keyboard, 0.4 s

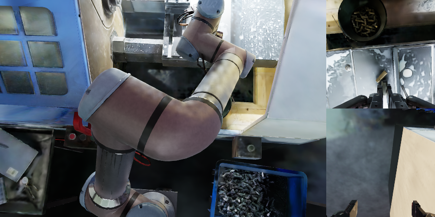R 760 616 178, 3 88 48, -100 1 5, 87. L 107 1010 503, 3 99 14, -98 0 17, 9. Camera 1351, -5 97 22, 100 5 0

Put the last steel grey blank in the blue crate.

L> r15 s1 x9
